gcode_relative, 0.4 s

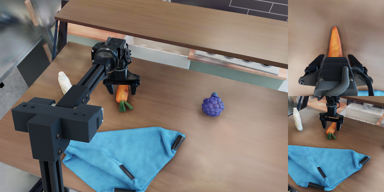R 397 75 33, 2 1 -100, 33 -94 0, 53. Camera 14 -137 556, 57 22 -79, 36 -93 0

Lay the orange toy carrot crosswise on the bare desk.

G91 G1 X0.4 Y-0.2 Z-10.0 A-0.2 B0.1 C-0.5 S53.2
